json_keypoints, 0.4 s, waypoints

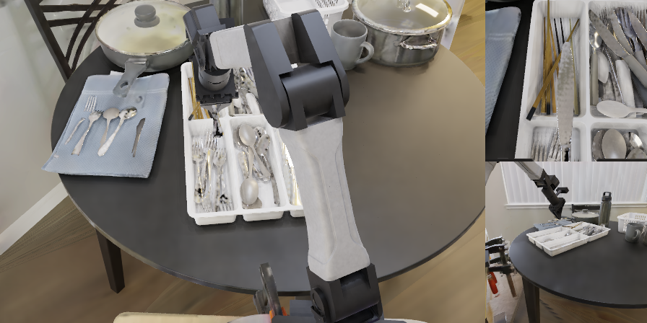R 474 219 128, 62 11 -78, 18 -98 0, 8. Camera -354 125 819, 70 3 -71, 5 -100 0
{"arm": {"points": [400.3, 205.4, 221.9, 471.7, 233.0, 128.4, 476.8, 205.1, 128.3]}}

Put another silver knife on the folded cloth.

{"arm": {"points": [419.5, 330.5, 189.2, 492.9, 348.2, 95.4, 495.1, 328.3, 95.5]}}
